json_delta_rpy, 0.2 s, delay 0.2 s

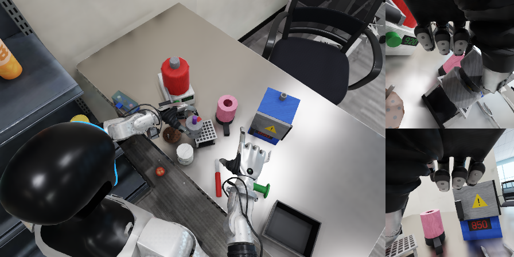R 285 -225 138, 52 57 -63, -85 29 -44, 82, tips -3 -51 139, -6 -163 131, 15 -88 86, 26 -92 78, 38 -100 70. L 340 -78 106, -23 -83 -50, 97 -25 -3, 49, tips 1 73 132, 2 140 132, 11 95 81, 26 99 78, 41 102 69. Camera 1 -184 781, 43 13 -89, 28 -96 0

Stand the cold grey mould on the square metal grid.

{"right": {"position": {"x": -2.6, "y": -0.6, "z": -0.1}, "rotation": {"roll": 1.3, "pitch": -0.3, "yaw": -0.5}, "grip": 0.96}, "left": {"position": {"x": 2.1, "y": -6.5, "z": -0.5}, "rotation": {"roll": -0.2, "pitch": 0.0, "yaw": -3.4}, "grip": 0.39}}
